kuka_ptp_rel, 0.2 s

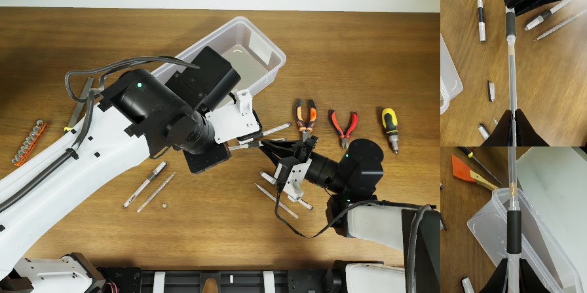R joints -1 86 10 59 -59 -64, 273 -104 141, 49 86 -14, 62 -23 75, 10. L joints -43 90 82 -64 8 24, 240 1 209, 13 -31 -94, -93 -37 0, 3. Camera 39 -1 747, 36 -1 -93, 1 -100 1

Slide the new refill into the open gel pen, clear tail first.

R: PTP_REL {A1 0.10, A2 0.03, A3 -0.06, A4 0.16, A5 0.12, A6 0.05}
R: GRIP(0.0)
L: PTP_REL {A1 0.02, A2 0.21, A3 -0.11, A4 0.37, A5 0.62, A6 0.03}
L: GRIP(0.0)
